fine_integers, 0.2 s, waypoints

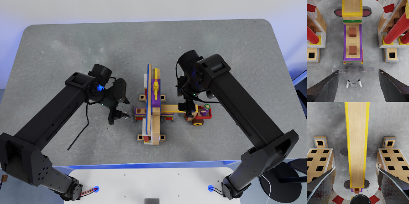R 303 -107 182, 2 25 -97, -100 4 -1, 52. L 295 96 132, -4 -54 -84, -100 2 3, 52. Camera 5 -8 847, 41 0 -91, -1 -100 0
30320,-10731,18212,-20402,21163,2518,5183,29506,9629,13155,18724,-18970,5214,5233

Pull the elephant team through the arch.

30063,-10866,18928,-20478,21067,2791,5148,30095,8948,12554,18907,-19031,5330,5310
